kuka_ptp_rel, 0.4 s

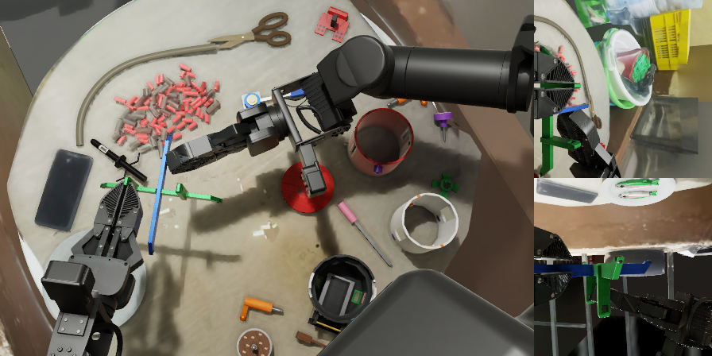R joints -38 -45 67 -80 54 -35 -31, 426 4 201, 27 96 0, 1 0 100, 15. L joints -71 73 -111 -129 61 -8 19, 418 84 241, 66 -66 -34, -71 -71 0, 7. Camera 182 20 1005, 17 -13 -98, -61 -79 0

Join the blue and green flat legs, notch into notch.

R: PTP_REL {A1 0.31, A2 -0.11, A3 -0.16, A4 -0.53, A5 0.01, A6 0.77, A7 0.20}
R: GRIP(30.0)
L: GRIP(0.0)
